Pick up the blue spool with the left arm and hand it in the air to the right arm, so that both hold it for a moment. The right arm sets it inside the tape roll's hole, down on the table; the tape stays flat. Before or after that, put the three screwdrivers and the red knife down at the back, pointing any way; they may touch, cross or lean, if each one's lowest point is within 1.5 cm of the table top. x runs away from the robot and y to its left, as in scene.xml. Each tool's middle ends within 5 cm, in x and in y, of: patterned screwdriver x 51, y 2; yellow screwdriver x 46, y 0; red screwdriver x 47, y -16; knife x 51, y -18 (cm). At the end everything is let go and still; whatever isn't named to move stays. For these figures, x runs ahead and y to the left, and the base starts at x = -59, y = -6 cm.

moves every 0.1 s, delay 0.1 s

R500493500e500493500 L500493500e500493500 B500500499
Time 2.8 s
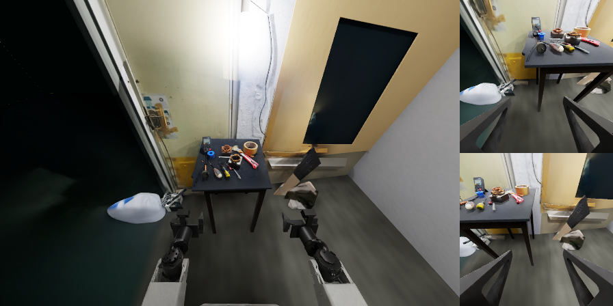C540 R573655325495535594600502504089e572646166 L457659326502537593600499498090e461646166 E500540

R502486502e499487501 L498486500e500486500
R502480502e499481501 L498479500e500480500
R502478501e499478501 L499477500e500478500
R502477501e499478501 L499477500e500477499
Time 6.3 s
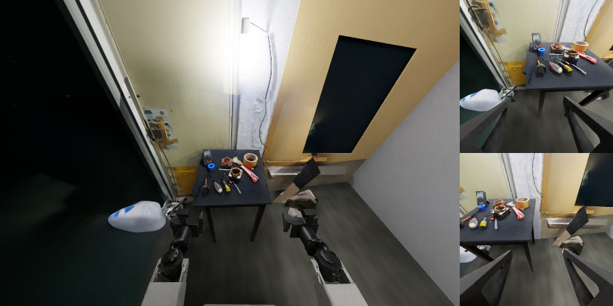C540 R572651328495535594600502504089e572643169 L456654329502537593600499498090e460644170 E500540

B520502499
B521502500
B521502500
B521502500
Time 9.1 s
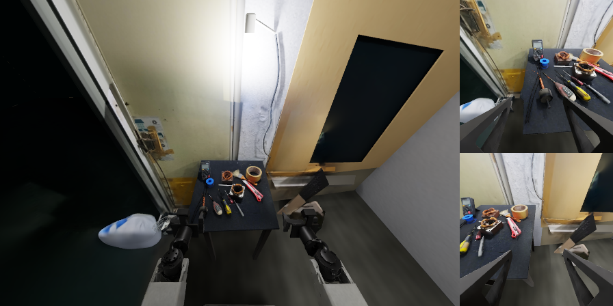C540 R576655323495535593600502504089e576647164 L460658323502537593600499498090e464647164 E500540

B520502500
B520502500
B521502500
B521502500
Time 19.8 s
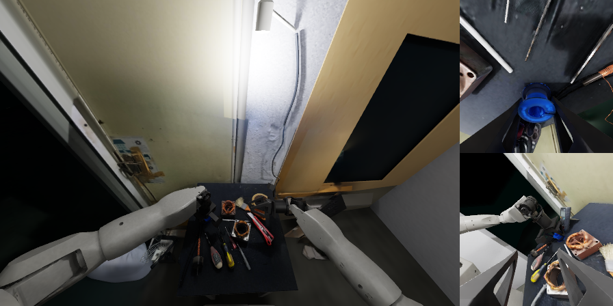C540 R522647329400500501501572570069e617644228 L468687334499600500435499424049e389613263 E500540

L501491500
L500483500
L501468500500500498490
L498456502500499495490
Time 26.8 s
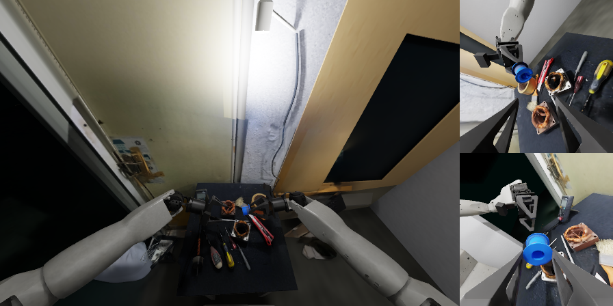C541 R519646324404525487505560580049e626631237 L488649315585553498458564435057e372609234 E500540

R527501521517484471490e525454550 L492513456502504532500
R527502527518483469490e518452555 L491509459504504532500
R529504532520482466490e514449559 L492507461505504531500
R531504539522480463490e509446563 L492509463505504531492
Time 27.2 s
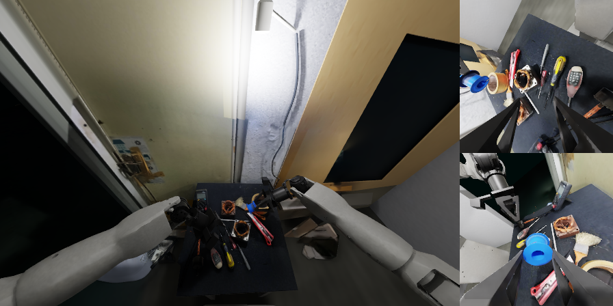C541 R524648327417550478504547588049e631620250 L484656297551586496430539440057e370606234 E500540

R534503545525478460490e504442566 L494512462504504531492
R536504550526477457490e499440568 L499514472503504528500
R538506554528475453490e494439569 L504515482503504525500
R538509554530473451490e489439568 L505515495504502518500
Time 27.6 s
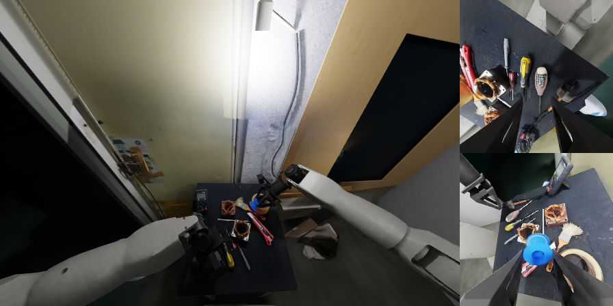C541 R529651333436573476500532595049e632611262 L479664284509600498417506445048e375610239 E500540

R538511555532472448490e485440566 L506514501503501511500
R534513551532472448490e482444562 L503511503501500504500
R529514546531472449490e479448558 L499510503e500494509
R524514539528475455490e480457549 L500507501e497490510
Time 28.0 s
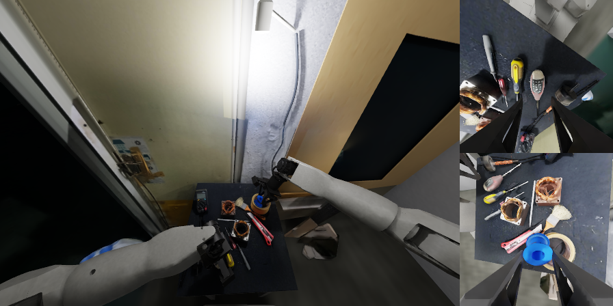C541 R535657340467593482490515598049e629601273 L482670284500600500416500446048e381615244 E500540

R519513533523480463490e481466539 L498503503
R513510526517486474490e485477527 L498499507
R505506518510492487490e490488515 L499499503
R498502508504498497490 Le498491508
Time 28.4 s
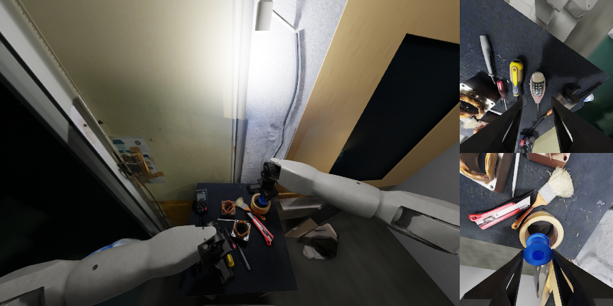C541 R539663348501600499474501596049e625595282 L481671283500600500416500446048e380613246 E500540

R499502502 Le497489510
R501503501 L497498504
R501501501 L498498504
hold
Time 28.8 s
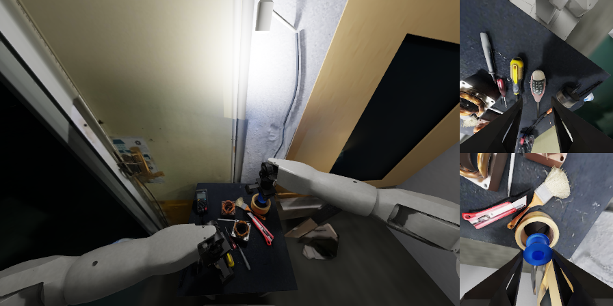C541 R539663348500600499474501597049e624594283 L481670285500600501416500446048e379611247 E500540

L501500497
hold
hold
hold
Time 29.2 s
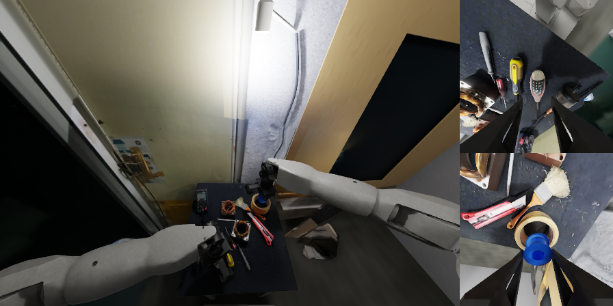C541 R539663348500600500474500597049e624594283 L481671285500600501416500446048e379611247 E500540

hold
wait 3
R500502499
R500505499
R500507498
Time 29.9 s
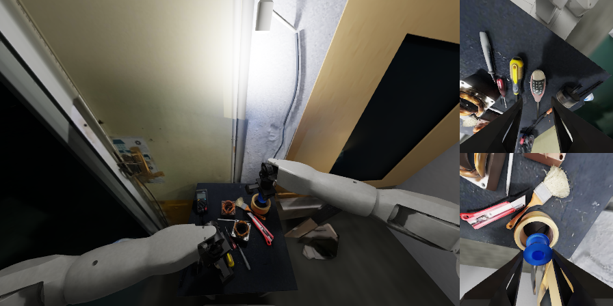C541 R539664348500600500474500597049e624595283 L481671284500600501416500446048e379611248 E500540

R499508497
R499506497
R500506499
R499506500
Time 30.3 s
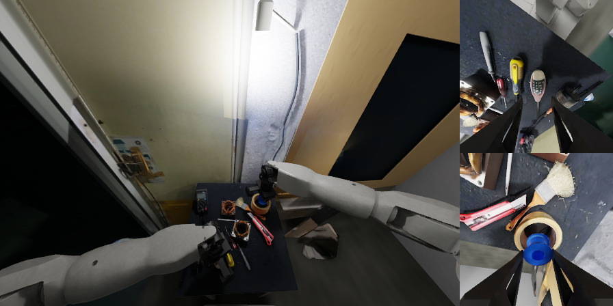C541 R540666348500600500475500597049e624596282 L481671284500600501416500446048e379611248 E500540

R499507500
R498507498
R499507498
R499505499
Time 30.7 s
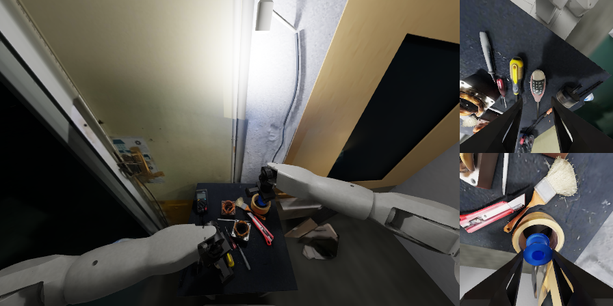C541 R540669347501600500475500597049e624597282 L481671284500600501416500446048e379611248 E500540

R499505500
R499506500
R498507499e496508497
R498507499e496509496
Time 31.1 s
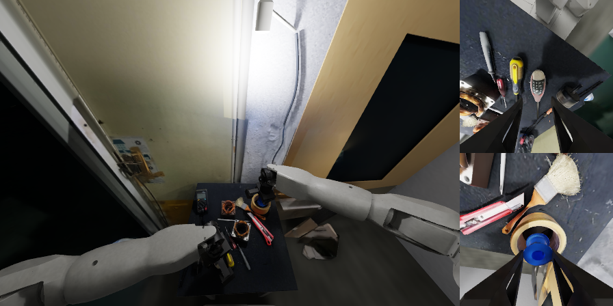C541 R540672348501600501475499597049e623599281 L481671284500600501416500446048e379611248 E500540

R498508498
R498506498
R499504500
R499505500
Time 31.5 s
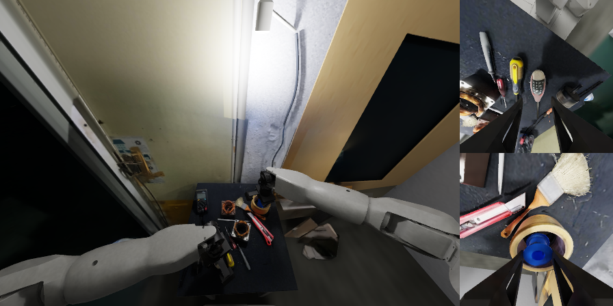C541 R540675347501600499475501597049e622601280 L481671284500600501416500446048e379611248 E500540

R498506500
R498506500
R498507499
R498505500
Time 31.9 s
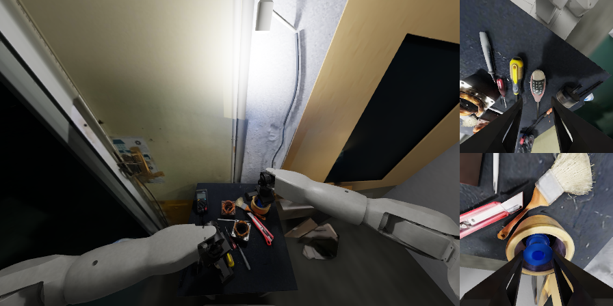C541 R540678347501600500475500597049e622602280 L481671284500600501416500446048e379611248 E500540

R499505500
R498505500
R498506500
R498505499
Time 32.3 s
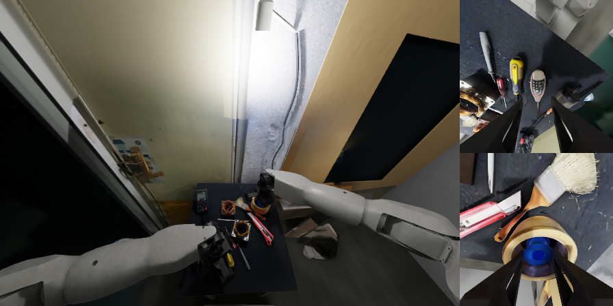C541 R540679348501600500475500597049e621603280 L481671284500600501416500446048e379611248 E500540

R498505499
R499507499
R500500500
hold
hold
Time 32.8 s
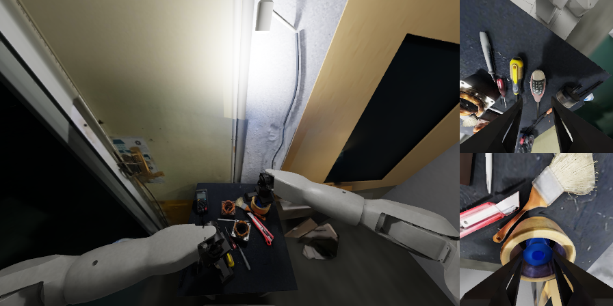C541 R539679348500600500475500597049e621603280 L481671284500600500416500446048e379611248 E500540

hold
R500500500500500500514 L499506501500500500507
L498513502500500501507
R500499499 L497524501
R500496499500500500495 L499530500500499500500
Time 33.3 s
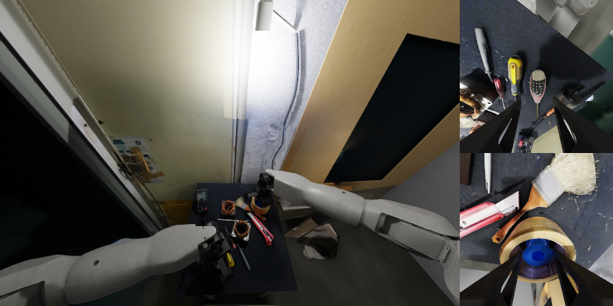C541 R539680348500600500475500597057e621603280 L480675286499600501417500445055e379611247 E500540

R500496500500500500495 L500527498
R500497500 L501521498e503502501
R500497500 L501514499e502500503
R500498500 L501509502
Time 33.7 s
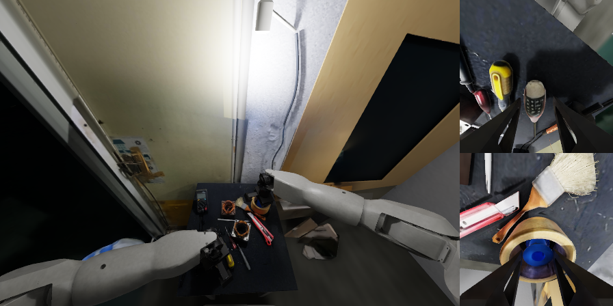C541 R539680348500600500475500597052e621603280 L479686283498600500417498445055e380613246 E500540

R500497500 L502504504
R500498500 L502503502
R500498500 L502501501500501500460
L501500501500501500460
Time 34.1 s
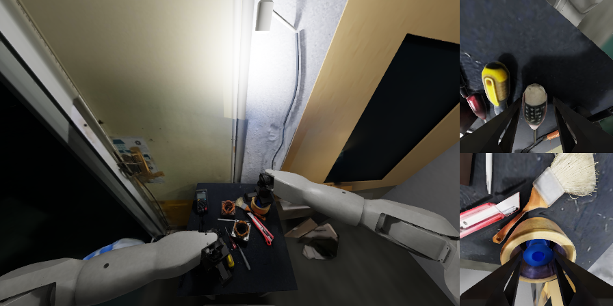C541 R539680348500600500475500597052e621603280 L479687284499600500417499444041e380613246 E500540

R500498501 L501499501500501500460
L501499500500500500467
L501499500500500500467
L501499500500500500467
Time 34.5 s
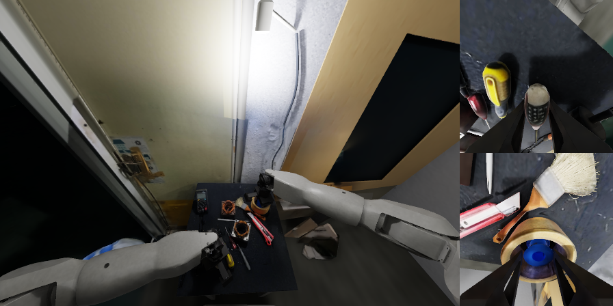C541 R539680348500600500475500597052e621603280 L480687285499600500417499444035e380613246 E500540

R500491500 L501491500
R500482500 L501482500
R500471501501496500500 L500465500
R501464503502492500500e507487503 L500451502
R501465502503481499500e509483503 L499441512501495500490
